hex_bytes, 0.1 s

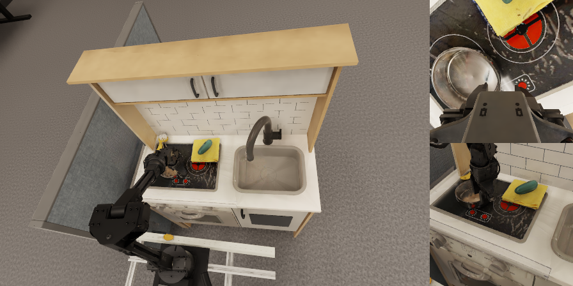R -269 703 321, -12 99 12, 77 17 -62, 32. Camera 764, -17 85 50, 98 19 0

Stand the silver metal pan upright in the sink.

81180C8097FD8047D5734
